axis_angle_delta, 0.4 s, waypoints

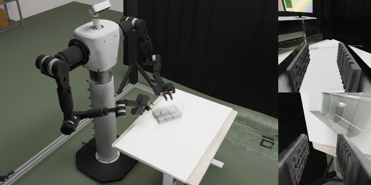R 393 54 100, 29 82 -50, -16 -47 -87, 30. L 507 102 187, 75 -66 -6, -66 -75 1, 31. Camera 1209 -1303 1300, -46 68 -56, 83 56 0

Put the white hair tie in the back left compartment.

right position: 1.8 -3.5 -1.5; rotation: -0.72 0.20 0.66 24.4; gripper: 3.0
left position: -0.1 0.0 -0.2; rotation: 0.16 0.99 -0.05 0.4; gripper: 3.0
